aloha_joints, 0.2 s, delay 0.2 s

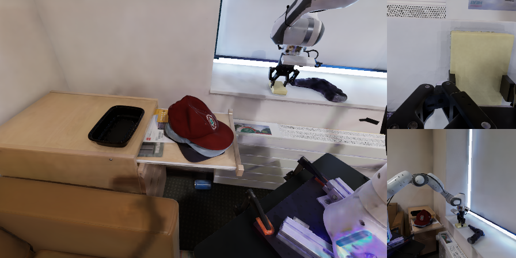R joints -36 52 -5 -82 6 134 -6, 556 -458 69, 0 1 -100, 63 78 0, 57. Camera 65 408 489, 63 -45 -63, -54 -84 6
[-0.623, 0.910, -0.083, -1.432, 0.106, 2.334, -0.107, 0.64]

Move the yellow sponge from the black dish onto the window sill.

[-0.620, 0.911, -0.088, -1.431, 0.104, 2.334, -0.101, 0.44]
